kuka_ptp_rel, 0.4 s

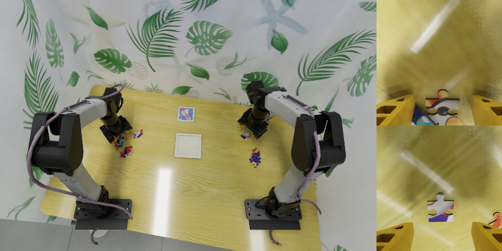R joints 10 103 68 -56 1 60, 308 -257 44, -2 -1 -100, -76 -64 2, 51. L joints -4 103 59 -46 0 -44, 298 293 12, 1 1 -100, 65 -76 0, 50. Camera -91 11 844, 47 -1 -88, 0 -100 1

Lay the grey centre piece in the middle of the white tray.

R: GRIP(49.8)
L: PTP_REL {A1 -0.17, A2 0.43, A3 0.77, A4 -0.67, A5 -0.05, A6 -0.26}
L: GRIP(23.3)
